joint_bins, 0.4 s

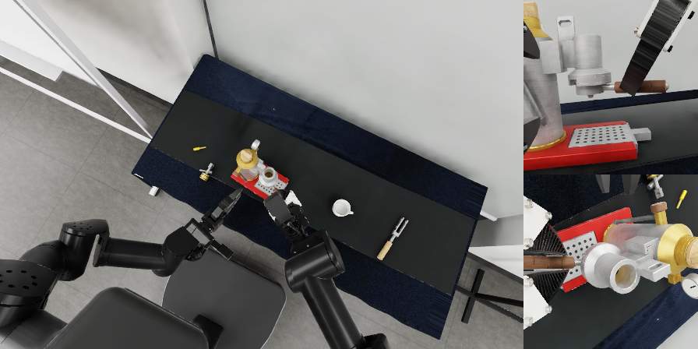R joints -25 -38 52 -112 -21 58 10, 472 -40 109, 43 39 -82, 84 -51 20, 18. L joints -16 29 -83 -79 -33 44 41, 420 81 118, 95 -25 -16, -14 9 -99, 61. Camera 273 -83 1174, 22 12 -97, 45 -89 -1

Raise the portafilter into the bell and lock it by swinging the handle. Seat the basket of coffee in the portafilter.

97 115 155 163 148 71 183 0 128 128 128 128 128 128 128 189
